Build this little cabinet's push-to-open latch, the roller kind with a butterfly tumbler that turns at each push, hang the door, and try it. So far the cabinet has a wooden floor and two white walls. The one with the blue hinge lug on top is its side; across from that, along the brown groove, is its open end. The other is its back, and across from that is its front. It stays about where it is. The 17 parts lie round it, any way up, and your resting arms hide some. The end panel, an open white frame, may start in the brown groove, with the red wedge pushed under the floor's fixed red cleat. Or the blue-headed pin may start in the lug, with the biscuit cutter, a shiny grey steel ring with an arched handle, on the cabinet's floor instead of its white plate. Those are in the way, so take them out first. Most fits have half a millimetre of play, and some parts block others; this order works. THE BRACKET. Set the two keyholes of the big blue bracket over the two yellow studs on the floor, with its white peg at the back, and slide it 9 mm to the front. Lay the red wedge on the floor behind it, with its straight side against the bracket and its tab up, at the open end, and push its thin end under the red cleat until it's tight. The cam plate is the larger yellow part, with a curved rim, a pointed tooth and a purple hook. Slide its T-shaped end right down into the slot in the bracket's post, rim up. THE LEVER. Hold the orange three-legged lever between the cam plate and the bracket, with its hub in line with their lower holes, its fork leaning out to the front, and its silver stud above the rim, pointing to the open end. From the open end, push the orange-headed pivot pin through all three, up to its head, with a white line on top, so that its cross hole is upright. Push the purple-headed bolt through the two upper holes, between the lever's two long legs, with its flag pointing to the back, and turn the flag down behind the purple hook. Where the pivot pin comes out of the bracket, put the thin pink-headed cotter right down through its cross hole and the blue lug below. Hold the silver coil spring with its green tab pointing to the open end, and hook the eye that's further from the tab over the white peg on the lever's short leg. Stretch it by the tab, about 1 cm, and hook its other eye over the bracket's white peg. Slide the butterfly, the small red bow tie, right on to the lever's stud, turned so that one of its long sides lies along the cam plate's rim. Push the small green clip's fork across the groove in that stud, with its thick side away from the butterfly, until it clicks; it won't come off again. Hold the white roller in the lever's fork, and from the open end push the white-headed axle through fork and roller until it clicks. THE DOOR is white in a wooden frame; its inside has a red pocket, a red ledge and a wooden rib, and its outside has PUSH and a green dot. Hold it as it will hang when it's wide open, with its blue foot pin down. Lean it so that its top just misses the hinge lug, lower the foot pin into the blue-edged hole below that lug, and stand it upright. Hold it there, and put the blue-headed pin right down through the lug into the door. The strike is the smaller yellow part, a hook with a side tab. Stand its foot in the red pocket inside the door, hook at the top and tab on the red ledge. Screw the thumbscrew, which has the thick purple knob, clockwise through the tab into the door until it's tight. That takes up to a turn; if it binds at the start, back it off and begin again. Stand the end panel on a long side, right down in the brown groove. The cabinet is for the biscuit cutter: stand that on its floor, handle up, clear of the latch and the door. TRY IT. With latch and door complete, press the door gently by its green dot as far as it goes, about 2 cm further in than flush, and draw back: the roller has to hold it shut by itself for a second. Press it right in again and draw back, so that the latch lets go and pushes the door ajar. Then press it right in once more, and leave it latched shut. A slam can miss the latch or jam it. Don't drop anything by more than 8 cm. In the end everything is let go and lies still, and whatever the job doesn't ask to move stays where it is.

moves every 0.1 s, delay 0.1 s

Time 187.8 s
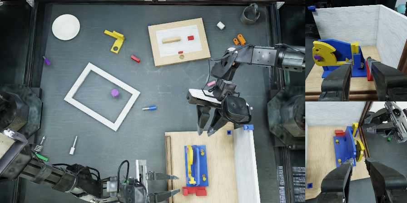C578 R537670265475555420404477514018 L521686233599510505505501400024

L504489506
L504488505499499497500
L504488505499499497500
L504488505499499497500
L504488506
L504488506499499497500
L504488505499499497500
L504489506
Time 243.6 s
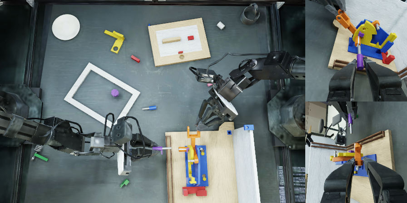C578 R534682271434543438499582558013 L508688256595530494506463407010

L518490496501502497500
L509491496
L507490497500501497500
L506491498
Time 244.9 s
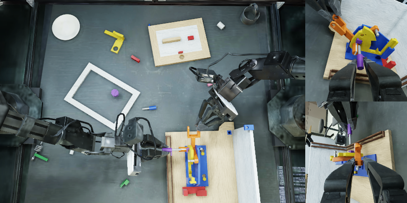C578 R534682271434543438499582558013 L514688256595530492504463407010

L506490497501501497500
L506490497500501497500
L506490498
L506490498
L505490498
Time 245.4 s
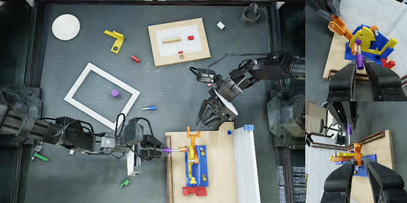C578 R534682271434543438499582558013 L514688256595530492503463407010

L505491498
L506489498500500497500
L506490498
L505491498
L506490498
L505490498
L508490498503500498500
L511490498506500498500
L513491497508500499500
L513491496508500499500
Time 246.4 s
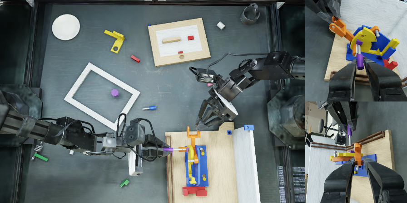C578 R534682271434543438499582558013 L515688256595531494504469405010

L510490495505500499500
L507490494
L505490494
L505490494500501497500
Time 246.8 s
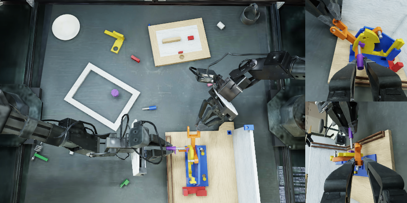C578 R534682271434543438499582558013 L516688257594533496506473404010

L505489494500502497500
L505489494500502497500
L505490494501501497500
L505490495501501497500
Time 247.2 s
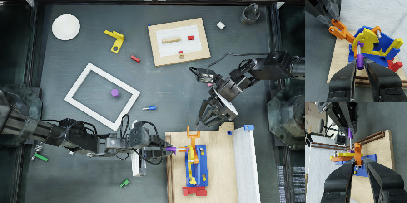C578 R534682271434543438499582558013 L516688256594533496505473404010

L505489495500501497500
L505488494500501497500
L505489494500501497500
L505489493500501497500
L505488493500501497500
L505489494500501497500
L505489494501501497500
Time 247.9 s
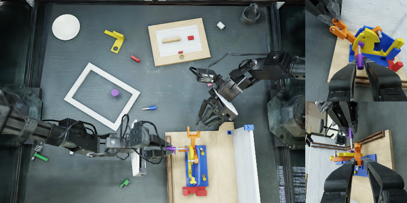C578 R534682271434543438499582558013 L516688257594533496505473404010

L505488495501501496500
L505490494501501497500
L505488494501501497500
L505489494500501497500
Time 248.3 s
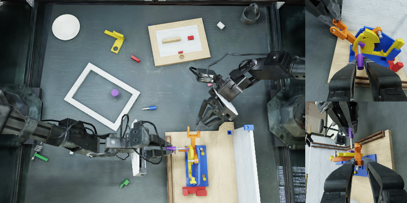C578 R534682271434543438499582558013 L516688257594533496506473404010

L505489494500502497500
L505490494500502497500
L505489494500501497500
L505489495500501497500
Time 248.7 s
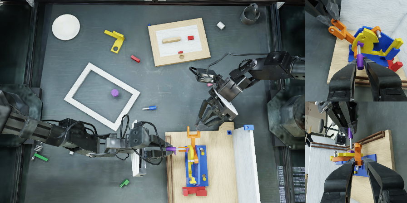C578 R534682271434543438499582558013 L516688256594533496505473404010

L505489494500501497500
L505489494500501497500
L506486493500501496500
L507484491500501495500
L508481491500501494500
L508480490501501494500
L507483491501501495500
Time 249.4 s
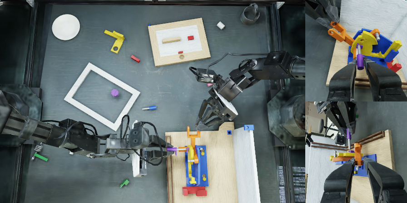C578 R534682271434543438499582558013 L517687256595531496505473404010

L506485493501501496500
L505486494501501496500
L505487495500501497500
L505488494500501497500
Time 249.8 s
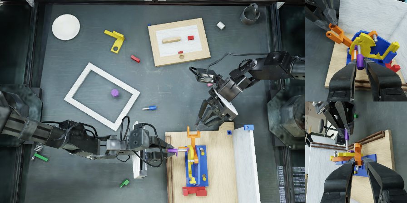C578 R534682271434543438499582558013 L517686255595530496504473404010

L505486494500501497500
L505486494500502496500
L505486494500501496500
L505487494500501496500
L505486495500501497500
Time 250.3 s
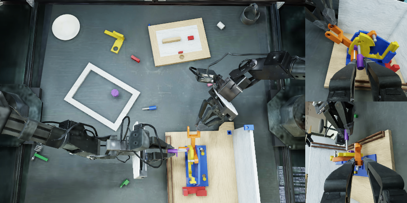C578 R534682271434543438499582558013 L517686255595530496504473404010

L505487495500501497500
L505487494500501497500
L505487495500501496500
L505487495500501497500
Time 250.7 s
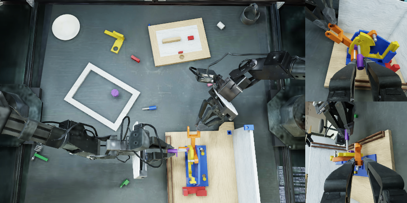C578 R534682271434543438499582558013 L517686255595530495504473404010

L505487495500501497500
L505486495500501496500
L505486495500501496500
L505486495500501496500
L505487495500501497500
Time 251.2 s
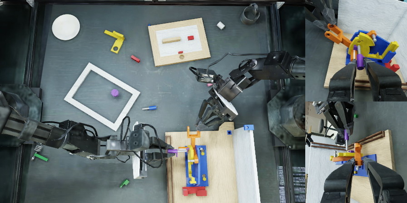C578 R534682271434543438499582558013 L517686255595530495503474404010

L505487495500500497500
L505487495500501497500
L505486495500501496500
L505486495500501496500
L505485495500501496500
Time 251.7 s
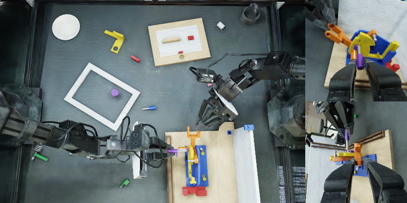C578 R534682271434543438499582558013 L517686255595530495504474404010

L505488495500501497500
L505487495500501497500
L506486495499501496500
L507485495499502496500
L508484495499502496500
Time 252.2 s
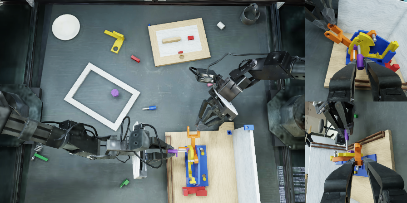C578 R534682271434543438499582558013 L517686254595530494503473404010

L509483497499502495500
L508485498500501496500
L507485498500501496500
L506487497500500496500
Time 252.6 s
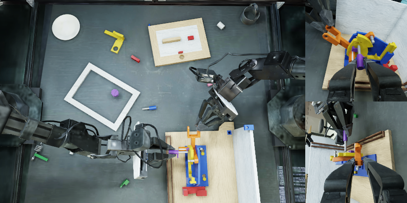C578 R534682271434543438499582558013 L518685254595530493501473404010

L506487498500500496500
L506486497500500496500
L506487498500500497500
L506488497500501497500
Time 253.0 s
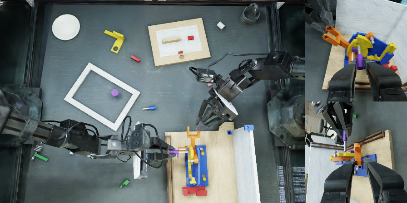C578 R534682271434543438499582558013 L518685254595529493502472404010

L506488497500501497500
L506486497500500496500
L505488498500500497500
L506486498500500496500
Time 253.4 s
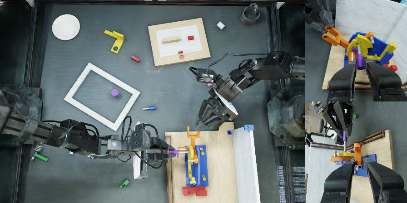C578 R534682271434543438499582558013 L518685254595529493501473404010

L506487497500500496500
L506487497500500497500
L505488497500501497500
L505487497500501497500
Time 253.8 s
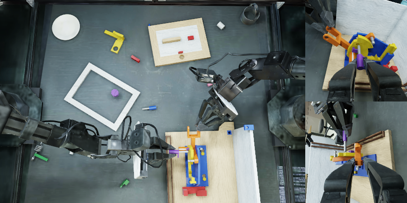C578 R534682271434543438499582558013 L518685254595529493502472404010

L506487497500500496500
L506488498500500497500
L506487498500500497500
L505488497500501497500
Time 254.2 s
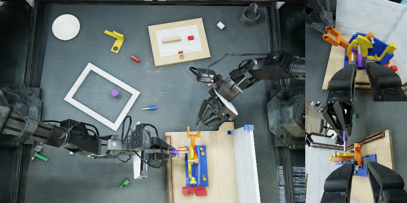C578 R534682271434543438499582558013 L518685254595529493501473404010

L505488498500500497500
L506487498500500496500
L505487498500500496500
L505488497500501497500
L505488497500501497500
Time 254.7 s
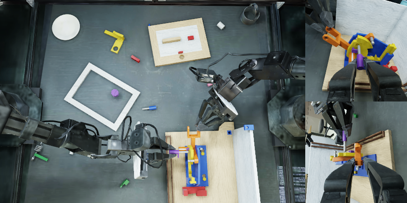C578 R534682271434543438499582558013 L518685254595529493501473404010

L505488498500500497500
L506487498500500497500
L506488498500500497500
L505487498500500497500
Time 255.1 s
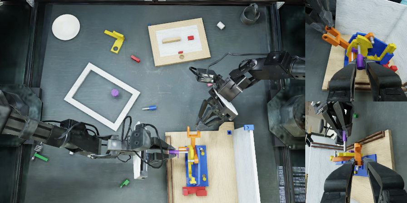C578 R534682271434543438499582558013 L518685254595529493501473404010

L505488497500500497500
L505488498500500496500
L505487498500500496500
L505487497500501497500
L505488497500501497500
